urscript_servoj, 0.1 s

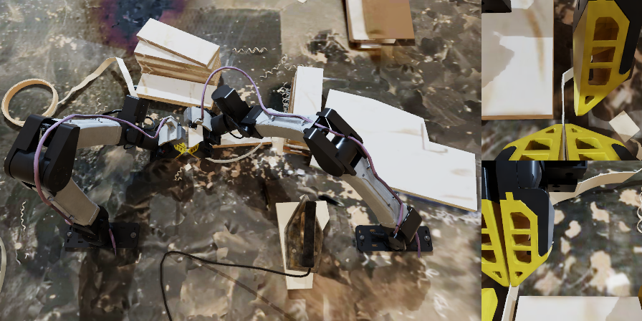R joints 54 147 109 1 -37 -23, 296 172 29, -11 87 -48, 99 11 -2, 94. L joints -17 97 40 -11 46 57, 254 196 24, 3 -76 -65, -99 -9 6, 1. Camera -179 6 962, 39 1 -92, 1 -100 -1
servoj([0.9385, 2.5680, 1.9059, 0.0185, -0.6444, -0.3984]) # right
rq_move(0) # right
servoj([-0.3041, 1.6974, 0.6895, -0.1898, 0.8021, 0.9901]) # left
rq_move(252) # left

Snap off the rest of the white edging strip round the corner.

servoj([0.9340, 2.5925, 1.9204, 0.0157, -0.6449, -0.3938]) # right
servoj([-0.3037, 1.6974, 0.6895, -0.1891, 0.8010, 0.9901]) # left
rq_move(255) # left
